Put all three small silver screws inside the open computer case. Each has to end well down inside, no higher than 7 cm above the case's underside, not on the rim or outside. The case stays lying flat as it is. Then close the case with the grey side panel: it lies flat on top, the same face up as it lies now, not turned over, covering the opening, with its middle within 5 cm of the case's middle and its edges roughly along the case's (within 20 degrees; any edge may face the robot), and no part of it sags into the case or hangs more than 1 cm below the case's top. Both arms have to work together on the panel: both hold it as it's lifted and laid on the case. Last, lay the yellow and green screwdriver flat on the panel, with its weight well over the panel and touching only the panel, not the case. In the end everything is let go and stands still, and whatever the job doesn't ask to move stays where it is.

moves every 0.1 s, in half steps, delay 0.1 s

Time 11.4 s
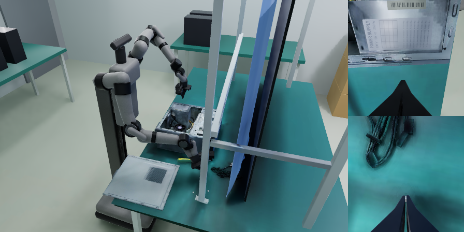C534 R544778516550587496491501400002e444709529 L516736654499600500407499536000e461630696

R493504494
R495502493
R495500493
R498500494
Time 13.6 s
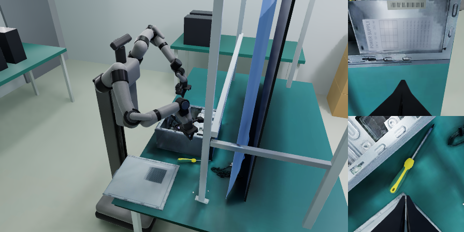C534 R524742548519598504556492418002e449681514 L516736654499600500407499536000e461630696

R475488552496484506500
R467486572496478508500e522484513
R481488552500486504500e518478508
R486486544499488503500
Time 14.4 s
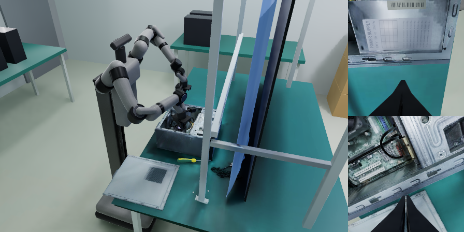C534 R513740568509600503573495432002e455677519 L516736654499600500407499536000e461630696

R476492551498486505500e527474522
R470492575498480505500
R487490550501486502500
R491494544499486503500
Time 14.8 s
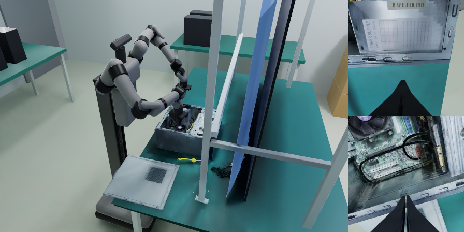C534 R507739578504600501580497440002e460672523 L516736654499600500407499536000e461630696

R478506555496482506500e532466535
R465510573497478510500e539460547
R484526555500486504500
R496548536
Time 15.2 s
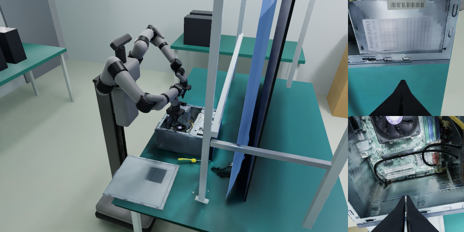C534 R504741587501600497586498449002e465669529 L516736654499600500407499536000e461630696

R483572530e512510526
R487576522e511498524
R503566514
R509564507
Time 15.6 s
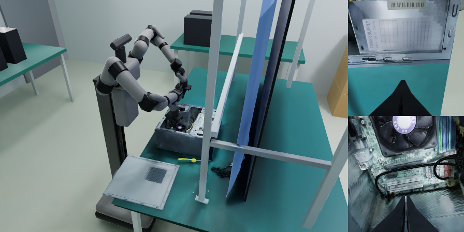C534 R502758589500600497586498449002e467671534 L516736654499600500407499536000e461630696

R497546510
R492542512
R499542513e504508516
R498546511e504510518
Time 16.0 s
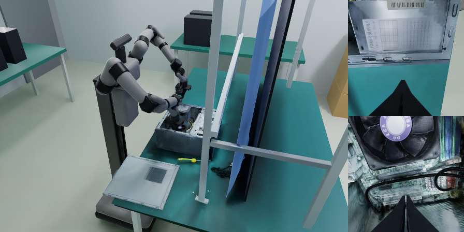C534 R502768589500600497586498449002e467674537 L516736654499600500407499536000e461630696

R497536510
R503526514
R498518511
R495518510
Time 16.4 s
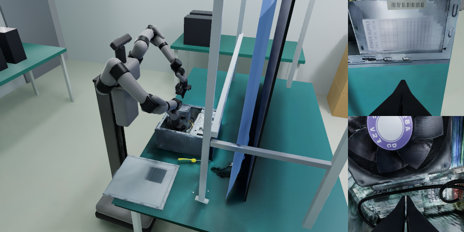C534 R502772589500600497586498449002e468676539 L516736654499600500407499536000e461630696

R497516510
R499514509
R497512510
R500512511
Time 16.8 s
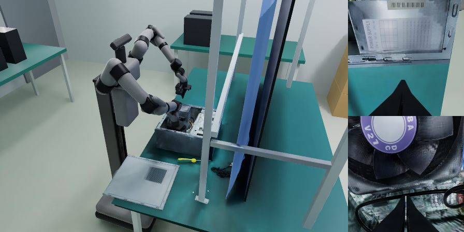C534 R502774589500600497586498449002e468677539 L516736654499600500407499536000e461630696

R497514510
R497512510e494518500
R497508510e493518498
R495504508
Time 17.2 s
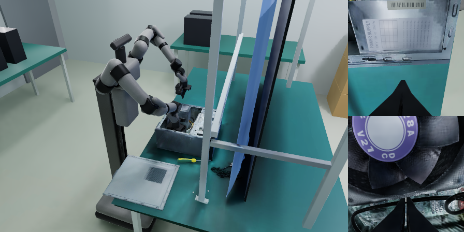C534 R502777590501600498586498449002e467679540 L516736654499600500407499536000e461630696

R495502504
R497500503
R497500503
hold
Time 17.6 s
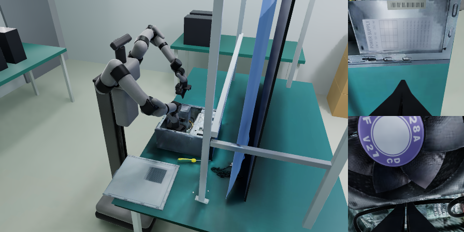C534 R502777590500600498586499449002e467680540 L516736654499600500407499536000e461630696

hold
hold
hold
hold
R500498500500500500520
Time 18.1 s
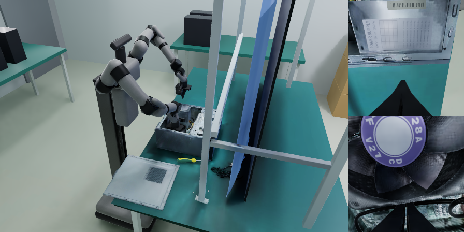C534 R502777591500600498586500449002e467680540 L516736654499600500407499536000e461630696

R500498500500500500520
R500476500500500500515
R500456500
R506420498
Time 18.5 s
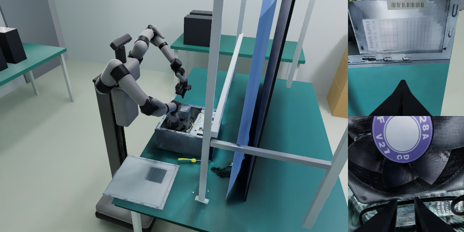C534 R500771592498600500586502449020e467677537 L516736654499600500407499536000e461630696

R508398493
R510386492
R509386490
R510400471500504494500e495416470
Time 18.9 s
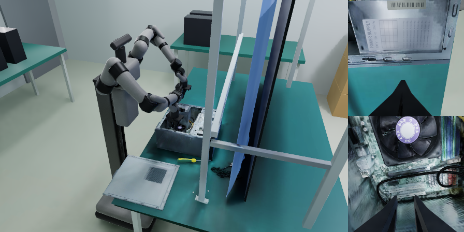C534 R501749591498600500586502449020e466667532 L516736654499600500407499536000e461630696

R514416452500508489500e484402463
R523450430502520482507
R523476425505528479507
R514496441503522486505e469440473
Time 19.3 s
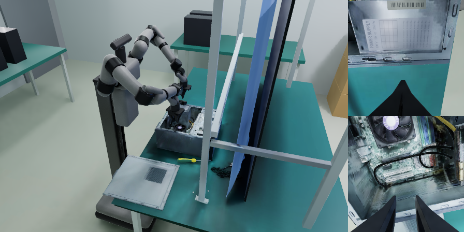C534 R503740582507600504580497440027e462655525 L516736654499600500407499536000e461630696

R518496440501520487506
R525496442506522483506
R514504435505522485500e459468470
R514506429505522485505e461464474
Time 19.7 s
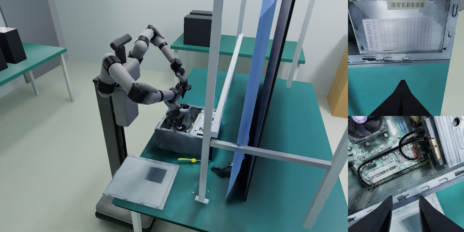C534 R506741569516599504570491429032e455648519 L516736654499600500407499536000e461630696

R518500429506524483505
R522498434506524483500
R516508434505522485506
R513514431506524483505e465490481
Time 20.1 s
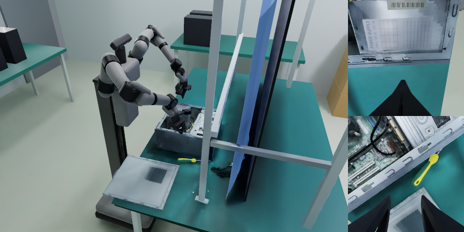C534 R510741557527596506558489419039e447644514 L516736654499600500407499536000e461630696

R510514436505522485500e470486488
R513514431503522486500
R524510433506524483500
R514518435507522485500
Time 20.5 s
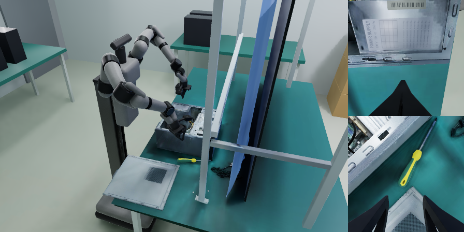C534 R512744543539592505542487410041e441645510 L516736654499600500407499536000e461630696

R509526433506520487500
R512528436506518487500
R513532431506520487500
R509520456504514492500e497506499
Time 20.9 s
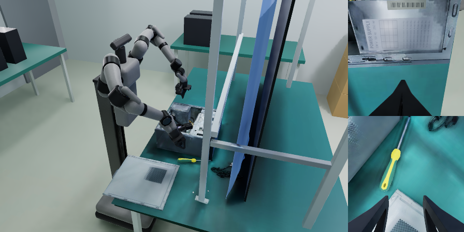C534 R514749532547588503531487406041e437648508 L516736654499600500407499536000e461630696

R508524459504512492500e500508500
R514526452506514487500
R517536438506518487500
R504528458504512494500
